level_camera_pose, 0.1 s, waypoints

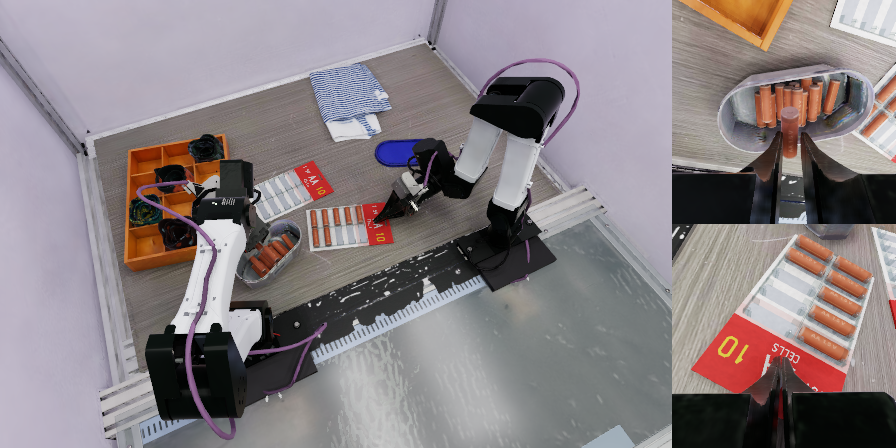R 105 852 522, -84 27 -46, -53 -25 81, 0. L -179 759 413, -20 88 43, 70 -18 69, 13. Camera 873, 0 86 51, 100 0 0
R526713381416527454447475581000 L455690353480588543570482569013

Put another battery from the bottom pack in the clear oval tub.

R531719379417533455448485584000 L454705350483597516570500571000
